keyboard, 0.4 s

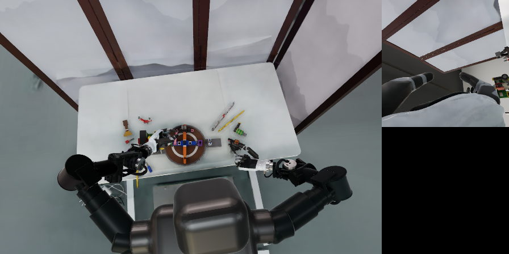R 200 1085 314, -56 -31 77, -54 84 -6, 36, tips -31 127 185, -37 178 193, -34 130 137, -57 133 135, -75 133 133. L -81 1025 363, 94 -6 33, -25 52 82, 26, tips 47 129 181, 54 170 190, 48 129 136, 70 130 131, 89 132 128. Camera 1244, -1 93 36, 100 2 0

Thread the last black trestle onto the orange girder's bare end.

R> d1 f13 k6 e6 j6 z5
